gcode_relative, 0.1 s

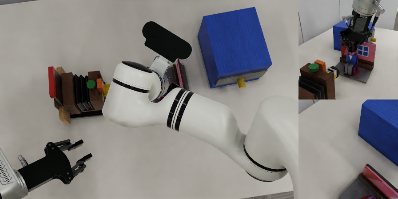R 421 -52 106, 30 -25 -92, -66 -75 -1, 16. L 283 155 131, 37 -78 -50, -90 -43 0, 29. Camera 168 24 921, 26 -4 -97, -14 -99 0

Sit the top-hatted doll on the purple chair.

T1 G91 G1 X0.5 Y-0.5 Z0.6 A0.0 B0.0 C0.0 S0.0
T2 G91 G1 X0.0 Y0.0 Z0.0 A0.0 B0.0 C0.0 S29.5
